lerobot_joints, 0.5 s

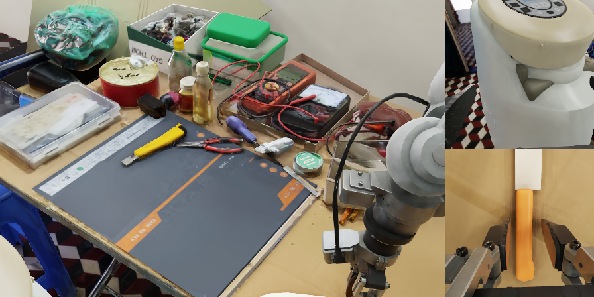R joints -152 -21 66 129 106 -22 41, 234 -235 15, 11 5 -99, 41 -91 0, 33. L joints 101 -65 -28 -127 -19 8 -8, 419 221 179, 95 -12 -29, -13 -99 -2, 100. Camera 153 288 712, 40 -67 -63, -86 -52 0
{"right_j1.pos": -152.2, "right_j2.pos": -20.7, "right_j3.pos": 66.4, "right_j4.pos": 129.2, "right_j5.pos": 105.5, "right_j6.pos": -22.1, "right_j7.pos": 40.8, "right_grip.pos": 33, "left_j1.pos": 101.0, "left_j2.pos": -64.6, "left_j3.pos": -27.8, "left_j4.pos": -127.0, "left_j5.pos": -18.8, "left_j6.pos": 8.3, "left_j7.pos": -8.2, "left_grip.pos": 100}

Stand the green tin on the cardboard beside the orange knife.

{"right_j1.pos": -144.7, "right_j2.pos": -15.2, "right_j3.pos": 67.7, "right_j4.pos": 130.4, "right_j5.pos": 109.5, "right_j6.pos": -30.6, "right_j7.pos": 39.9, "right_grip.pos": 39, "left_j1.pos": 101.0, "left_j2.pos": -64.6, "left_j3.pos": -27.8, "left_j4.pos": -127.0, "left_j5.pos": -18.8, "left_j6.pos": 8.3, "left_j7.pos": -8.2, "left_grip.pos": 100}
